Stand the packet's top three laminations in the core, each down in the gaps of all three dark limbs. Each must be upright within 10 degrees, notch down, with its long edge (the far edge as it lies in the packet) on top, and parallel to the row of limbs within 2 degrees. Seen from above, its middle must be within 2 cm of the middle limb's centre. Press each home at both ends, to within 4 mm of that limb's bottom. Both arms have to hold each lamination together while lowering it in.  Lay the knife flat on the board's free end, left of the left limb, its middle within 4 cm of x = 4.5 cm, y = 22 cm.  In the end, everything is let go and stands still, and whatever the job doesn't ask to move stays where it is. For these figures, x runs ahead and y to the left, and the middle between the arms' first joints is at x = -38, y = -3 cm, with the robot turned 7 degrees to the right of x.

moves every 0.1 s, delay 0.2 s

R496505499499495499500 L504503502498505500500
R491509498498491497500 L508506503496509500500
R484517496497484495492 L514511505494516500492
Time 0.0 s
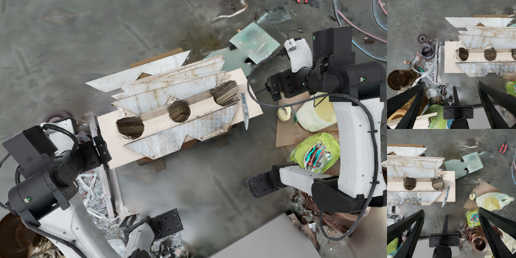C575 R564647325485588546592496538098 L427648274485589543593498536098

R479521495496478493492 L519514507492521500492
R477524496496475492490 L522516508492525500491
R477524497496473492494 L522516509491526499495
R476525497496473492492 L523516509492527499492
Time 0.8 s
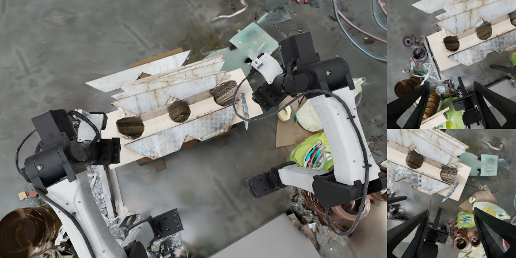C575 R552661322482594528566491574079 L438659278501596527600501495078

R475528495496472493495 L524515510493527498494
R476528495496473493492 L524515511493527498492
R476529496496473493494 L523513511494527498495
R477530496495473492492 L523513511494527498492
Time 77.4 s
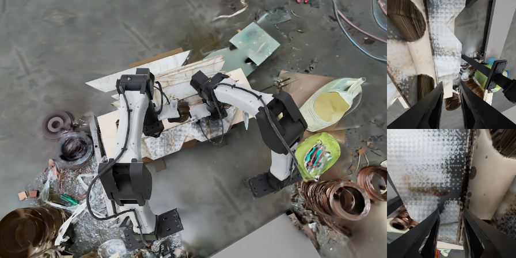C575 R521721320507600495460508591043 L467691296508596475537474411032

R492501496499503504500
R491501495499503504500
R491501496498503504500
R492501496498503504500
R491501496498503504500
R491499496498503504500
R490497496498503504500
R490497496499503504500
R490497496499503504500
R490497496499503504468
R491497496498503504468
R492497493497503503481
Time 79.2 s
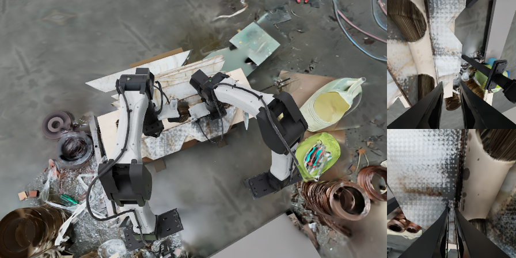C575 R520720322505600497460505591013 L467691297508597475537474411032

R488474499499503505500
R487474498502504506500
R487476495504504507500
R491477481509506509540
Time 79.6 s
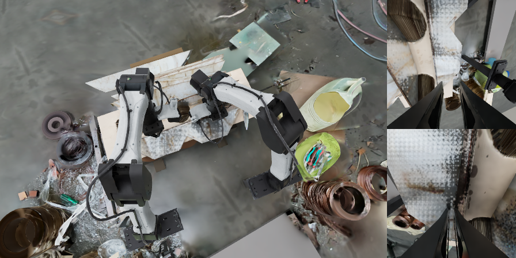C575 R522719320509599493460510591012 L467691297508597475537474411032

R497478468513507510540
R500477463515508511540
R500478468514508510540
R501482474512509508537
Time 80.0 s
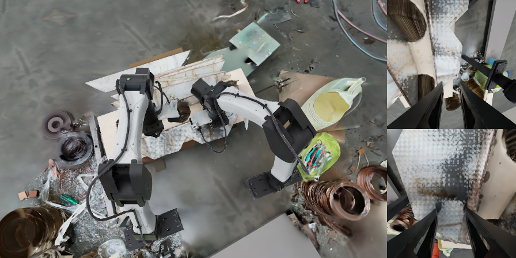C575 R522719311503600502461500592061 L467691297508597475537474411032

R499484486509508506518
R497485491507508506505
R496487494507507507500
R495490495506506507500
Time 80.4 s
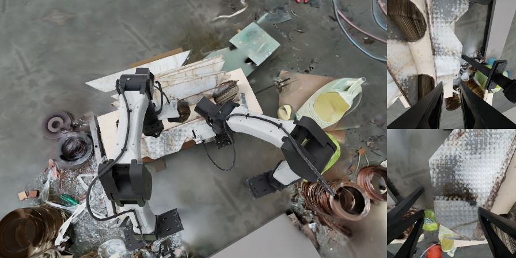C575 R524719304501600510464492593097 L467691297508597475537474411032

R494491498505505506500
R493491501504505506500
R493491501503504506500
R493493501502504505500
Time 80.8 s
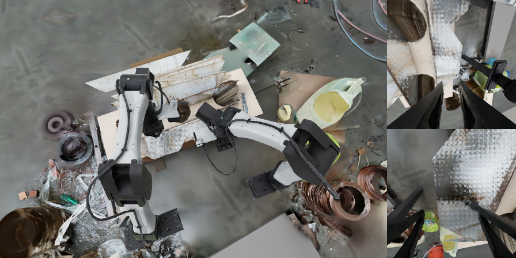C575 R525721302500599513465488593097 L467691297508597475537474411032

R493495499502503505500
R494497499501503505500
R495496498500503504500
R497495497499503503500
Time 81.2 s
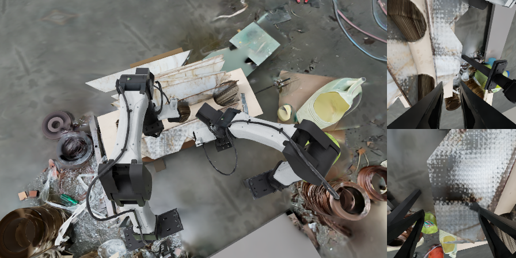C575 R524722303498599516466485593097 L467691297508597475537474411032

R497495496499503503500
R497495496499503503500
R497495496499503503500
R497495496499503503500
R497495497499503503500
R497495497499502503500
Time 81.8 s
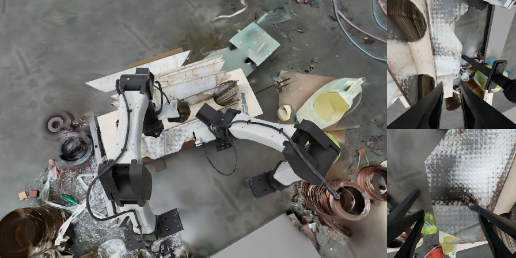C575 R524722303498599516467484593097 L467691297508597476537474411032

R497495497
R497496498
R497496499
R497496500
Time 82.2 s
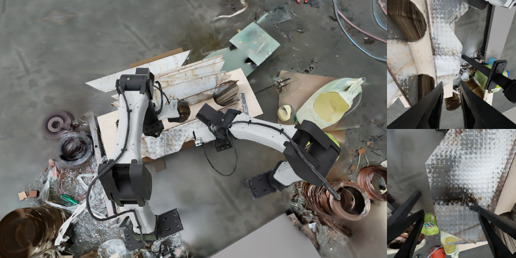C575 R524722303497599515469485594098 L467691297508597476537474411032

R498496501
R498496502
R498497502
R498498502
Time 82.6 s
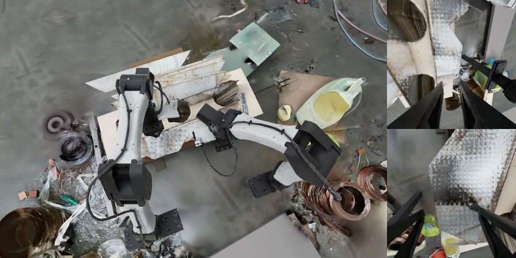C575 R523721302496599515469485594098 L467691297508597476537474411032

R499498502
R499498502
R499498502
R499499502
R499499502
R499499502
R499499502
R499499502
R499499502
R500499508501498500500
R501499513501497500500
R501499514501497500500
R501501514
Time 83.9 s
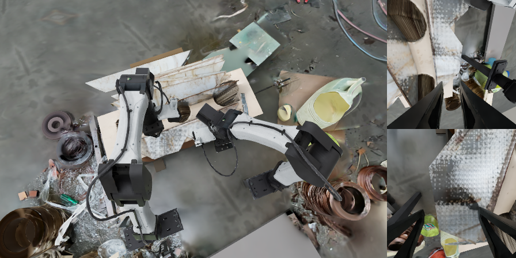C575 R523721303495599515467484593098 L467691297508597476537474411032

R500503513
R500504511
R501506511
R501507511
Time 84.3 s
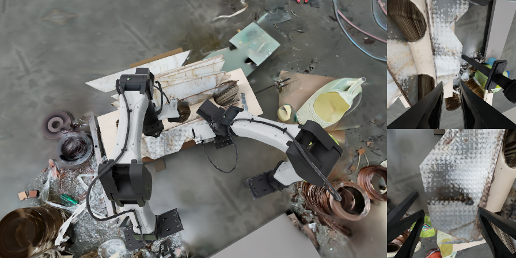C575 R522719306494598517466482592098 L467691297508597476537474411032

R501507509
R502507507498500498500
R502507507498501498500
R503507506496501497500
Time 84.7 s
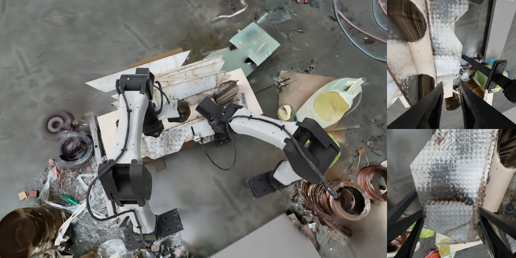C575 R521719308494598517466482592098 L467691297508597476537474411032

R503507506495501497500
R502508505494501497500
R501508505493501498500
R501508503492501498500
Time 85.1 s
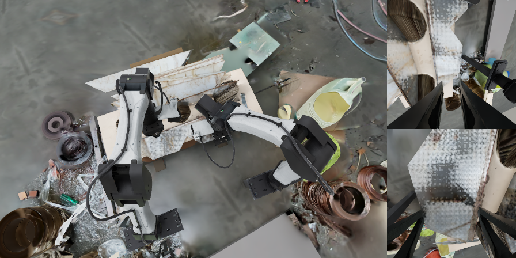C575 R521720309496599515465485593098 L467691297508597476537474411032

R501507503492501498500
R501507502494500498500
R501507502495500499500
R501507502496500500500
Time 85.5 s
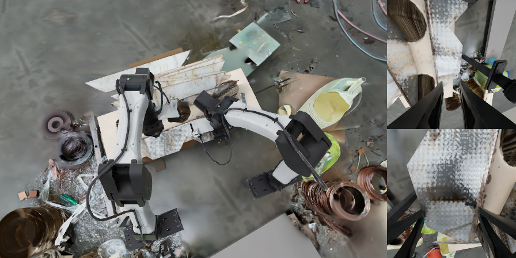C575 R521720310498600509465491593098 L467691297508597476537474411032

R501507502497501500500
R502507502497501500500
R502506501
R501503500
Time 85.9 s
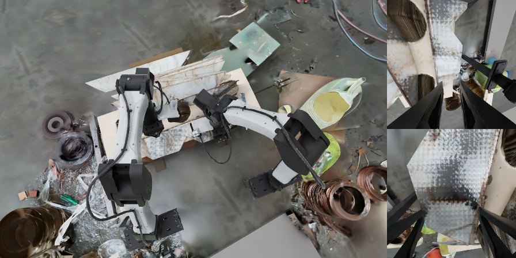C575 R522721310499600507465493594098 L467691297508597476537474411032

hold
hold
hold
R500501500500500499489
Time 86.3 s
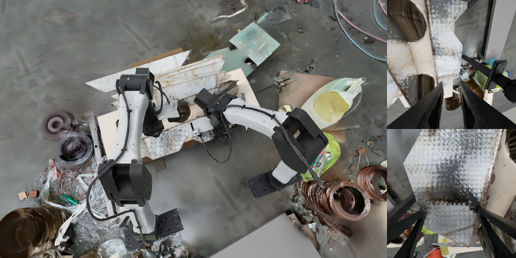C575 R522721310499600506466494594098 L467691297508597476537474411032

R500501500500500499489
R500501499500500500492
R500501499500500500492
R501501498500500499492
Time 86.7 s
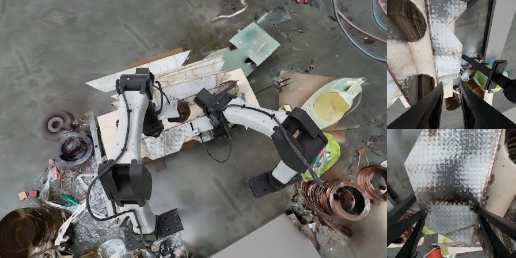C575 R522721310499600506465494594095 L467691297508597476537474411032

R501501499
R501501499
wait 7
R502501500
hold
hold
hold
R500493500501500501476 L500500501501499500500
R499485501503499502490
R498478502509499504490
R498471502514499507490
R499467501521500510490
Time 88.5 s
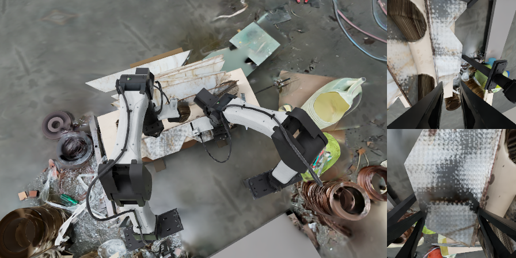C575 R522721310499600507465493594095 L467691297508597476537475411032

R496466502525500513490
R497469503526501513490
R499472505525502512490
R501476507525502512490
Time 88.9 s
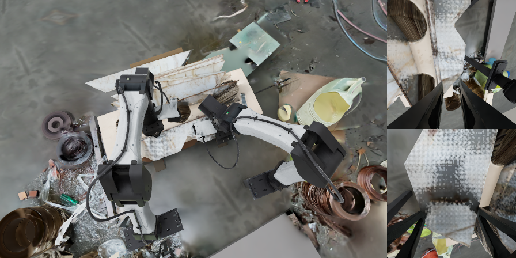C575 R522714310490595528465470589095 L467691297508597476538475411032

R503478509526502512490
R504479509527502511490
R504480508527501510490
R505482508527501510490 L501501499499500500513
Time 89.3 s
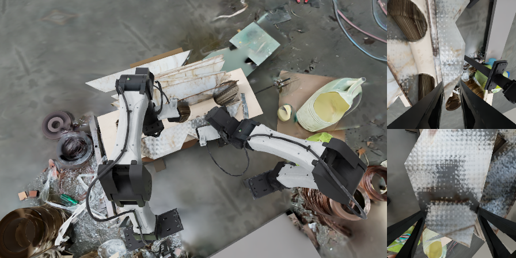C575 R523711312479583551470445578095 L467691297508597476538475411032

R506484507527501510490 L500501499499500500513
R507486505526501509490 L500501499500500500507
R507487502526501509490
R507487500525502508490
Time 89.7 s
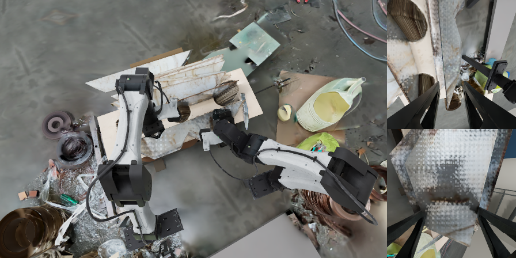C575 R524710313470564571476423559095 L467691297508597476538475411045

R507487498524503508490
R507490499516503504490 L501505498498500500500
R508494500508504500490 L501509497496500499500
R505491502505503501490 L501509497496500499500
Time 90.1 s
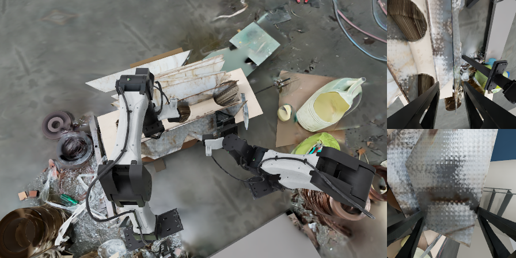C575 R524709312464543583483410539095 L467691296508597476538475411045

R502490502504503503490 L502511498496500498500
R500490501503502504490 L502514497495500498500
R499490501503502504490 L502515497495501498500
R499490502502502504490 L502516498494501498500
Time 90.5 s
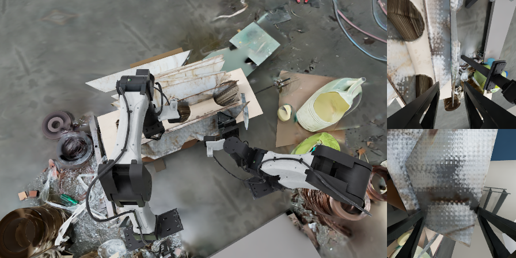C575 R526709312467542584481409538095 L468692295509596474538473412045

R499491502502501504490 L502515499495501499500
R498492501501501504490 L502517498495501499500
R498496500500500503490 L501520497495501499500
R499498500 L501517498495501499500
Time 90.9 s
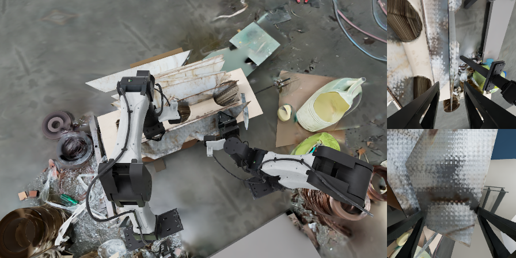C575 R526707313467539586484408536095 L468693295510596473538472412045

L501513499496501499500
L500511500496501499500
L500511500496501499500
L501511500496501500500
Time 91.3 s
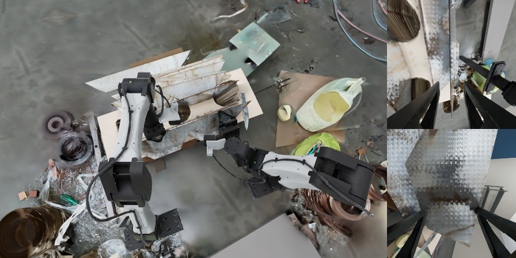C575 R526706313467538586485408535095 L468695294510596472538471412045

L501511500497501500500
L500511500497501500500
L499508499
L500505499
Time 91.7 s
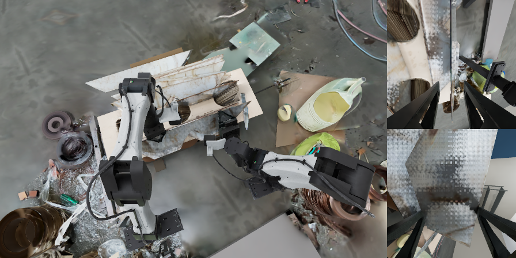C575 R526706313467539586485408536095 L468696294510595471538469413045

hold
hold
hold
hold
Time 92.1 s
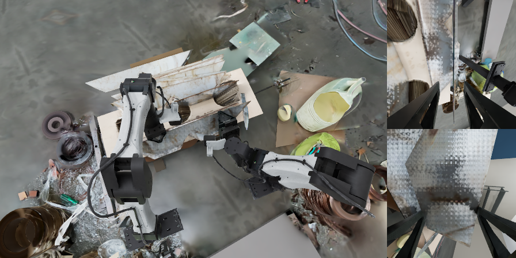C575 R525707312466539585485408536095 L468698294510595469538468413046

L500500500500500500460
L499500500500500500460
L500500500500500500478
hold
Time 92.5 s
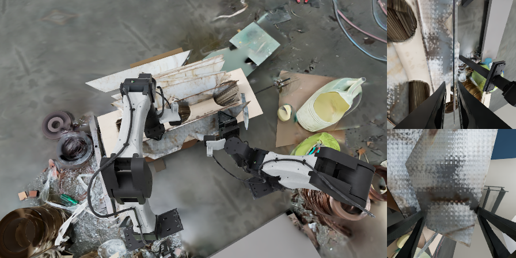C575 R525707312466539585485408536095 L468698294510595469537468413004

hold
hold
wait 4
R501501499498500498514
R503502497495499495505
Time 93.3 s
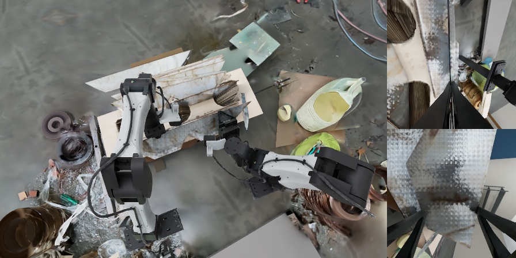C575 R525707312466539585485408536095 L468698294510595469536468413003

R503498495488499493500
R500491494484499494500 L500498499
R496480497482500497500 L500496500
R494477498480501498500 L500496501501501499500
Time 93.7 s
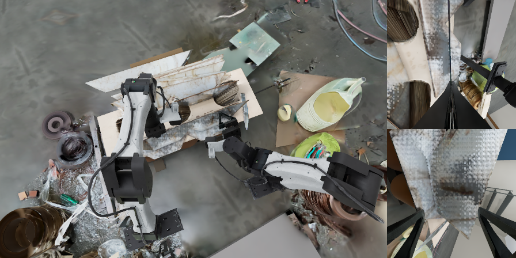C575 R529708310471554579474416547097 L468698295509595470538469413002

R492475503478500496500 L499493505504502500499
R489473508477500496500 L498490508506502501499
R484473517477499495500 L495486515509502503499
R482476522476498494500 L493483521513502504499
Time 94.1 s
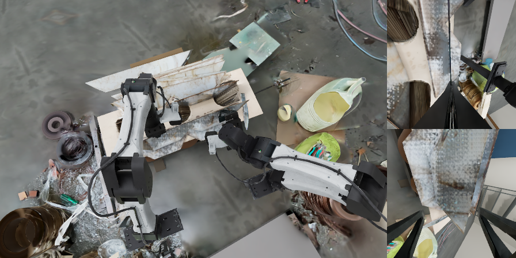C575 R529699310478573565471431567097 L468698295509595470538469413002

R480481528476497493493 L490480529516502505499
R479484531476495493493 L489478531517501505499
R483492523483494495495 L491479526514501504499
R483497524482493495485 L490480526513501503499
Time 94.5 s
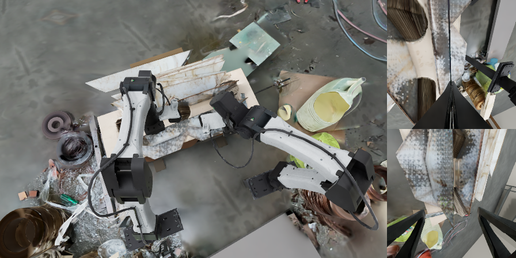C575 R525689320487589545470454583091 L466696300505598479539478410002

R485498525479494493485 L489482528513501503499
R486501524484495495493 L490485525511501502499
R486506522484494495485 L490489523509501502499
R490506518482494493485 L490492522508501502499
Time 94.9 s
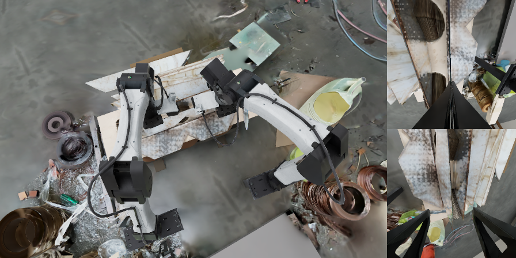C575 R520686329491596528468470590077 L464693307501599489540489409002

R489507520484495495492 L492492521508502502499
R491513517485495495485 L492491519508502501499
R493513513485495496485 L493491517507502501499
R494514512487495497492 L494491516506502501499
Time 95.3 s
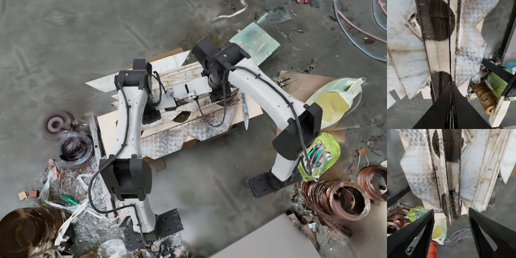C575 R517685334498599512465488593055 L462693310499600492540493409002

R497518508491496498490 L495492513505502500499
R499519503494496498490 L496492510505502500499
R500519500495496498495 L497491508505502500499
R501519499495496498500 L497491508505503500499
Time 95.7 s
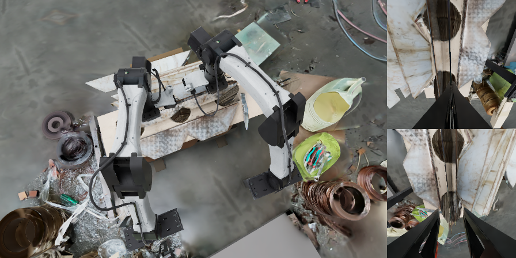C575 R516686337499600505465495594039 L461693312499600493541495409002

R501522498495496498492 L497491508505503500499
R502525497495496497492 L498491507504502500499
R504524496494496497495 L498493505503501500499
R504519496495496497500 L500496503
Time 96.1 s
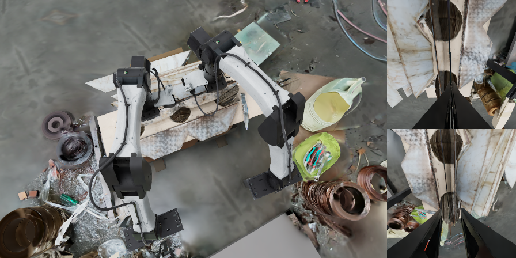C575 R515688337498600505465495594032 L461692314498600496540497408002

R503516496495496497500
R503515497495496497500
R503515497495496497500
R503515497495496497500
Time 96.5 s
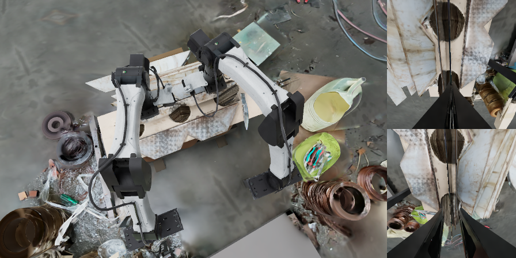C575 R515689337499600505465495594031 L461691315498600497539498408002

R503514497495497498500
R503513497496498498500
R503508498497499499470
R501503500499499499470
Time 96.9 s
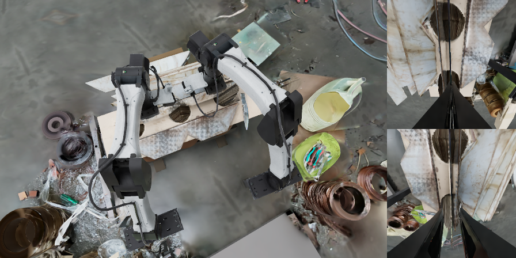C575 R515692336500600501462499593031 L461691315498600498539498408002

R500501500500500500490
R500500500
hold
hold
